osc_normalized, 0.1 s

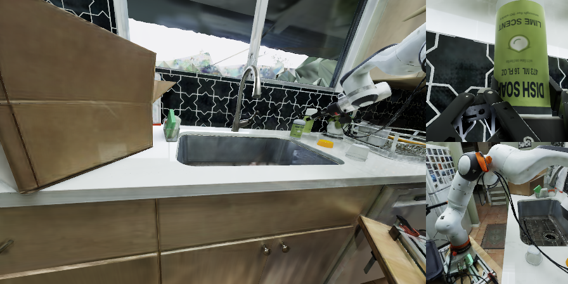R 706 405 373, 32 74 -59, -92 39 0, 54. Camera -426 471 460, 81 49 -33, 54 -83 10

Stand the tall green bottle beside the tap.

[-0.091, -0.051, 0.026, -0.002, 0.001, -0.010, 0.68]
